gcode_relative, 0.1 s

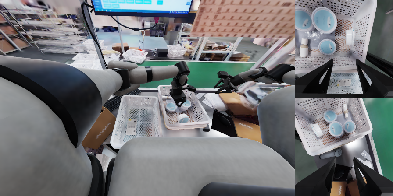R 494 -420 313, 26 39 -88, 94 -30 14, 47. L 429 -152 248, -9 -25 -96, -98 -15 13, 63. Base. Camera 64 62 678, 69 -1 -73, 0 -100 2

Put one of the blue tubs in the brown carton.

T1 G91 G1 X0.0 Y0.0 Z0.0 A0.0 B0.0 C0.0 S47.6
T2 G91 G1 X-7.8 Y-13.1 Z-12.5 A-0.4 B0.6 C-0.6 S64.4
